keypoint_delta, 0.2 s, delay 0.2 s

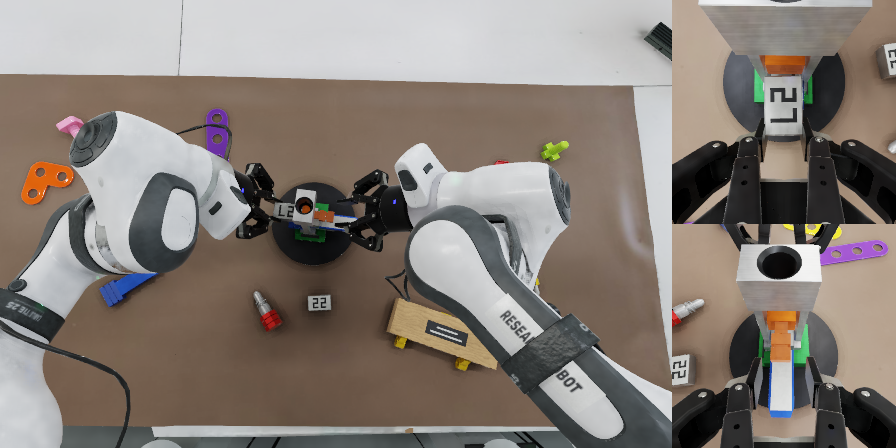R 26 608 116, -67 74 7, 11 1 99, 41. L -106 646 129, 41 91 -4, -11 0 -99, 33. Camera 765, 2 99 16, 100 -2 0

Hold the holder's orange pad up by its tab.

R500500500500500504499500495 L501500500504500530497501464
